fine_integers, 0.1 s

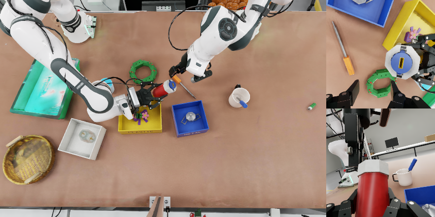R 475 21 186, -37 93 -3, 91 35 -23, 53. L 412 81 236, -7 -39 -92, 50 -81 31, 58. Camera 860 33 1039, -32 -1 -95, 0 100 -1
47532,2081,18629,-10804,-12562,-7425,5330,41248,8123,23599,26675,6930,-2360,5767

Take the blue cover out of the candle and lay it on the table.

47538,2102,18625,-10798,-12555,-7426,1308,44766,10105,27349,24629,5887,-1671,5821
